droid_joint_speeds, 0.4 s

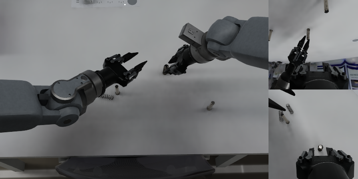R joints -146 -66 62 77 90 -12 -22, 564 -118 58, 18 40 -90, 91 -42 0, 37. L joints -21 -47 101 -108 95 16 21, 533 -21 179, 61 -67 -43, 74 67 1, 37. Camera 100 6 1011, 37 -1 -93, -2 -100 0

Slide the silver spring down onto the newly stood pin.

[0.35, 0.16, 0.02, 0.25, -0.02, -0.19, -0.10, 0.64, 0.00, 0.00, 0.00, 0.00, 0.00, 0.00, 0.00, 0.64]
